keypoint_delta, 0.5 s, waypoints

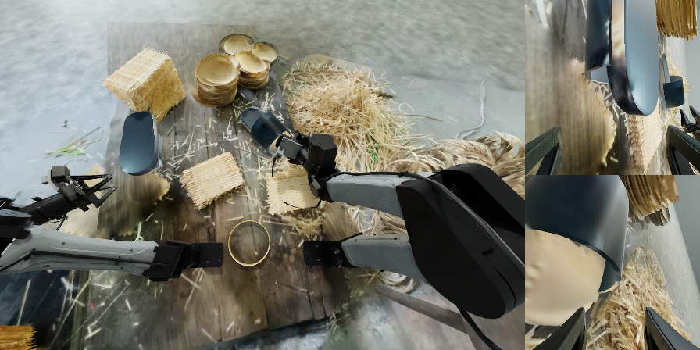R 119 475 329, -25 40 88, 35 -81 47, 44. L -496 476 156, 54 45 71, 51 -84 15, 79. Camera 631, 1 93 36, 100 -1 0

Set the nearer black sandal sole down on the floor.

R499502499500503498502495502 L494499500494499504499492507
